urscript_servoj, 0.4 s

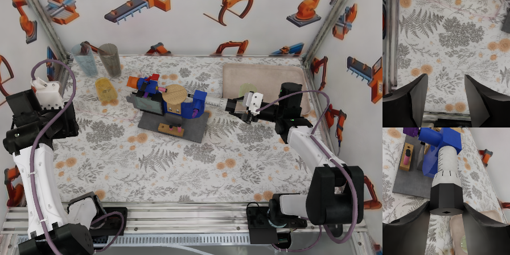R joints 2 74 43 3 -63 -55, 333 -160 205, 38 90 -22, 85 -25 47, 43. L joints 23 54 61 -53 12 14, 237 376 234, 71 6 -71, 9 -100 0, 51. Camera -172 7 954, 49 -2 -87, -1 -100 2
servoj([0.0282, 1.2930, 0.7438, 0.0591, -1.0921, -0.9519]) # right
rq_move(140) # right
servoj([0.4061, 0.9463, 1.0681, -0.9317, 0.2032, 0.2486]) # left
rq_move(117) # left

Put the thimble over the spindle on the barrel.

servoj([0.0341, 1.3007, 0.7442, 0.0765, -1.0797, -0.9403]) # right
rq_move(255) # right
rq_move(115) # left
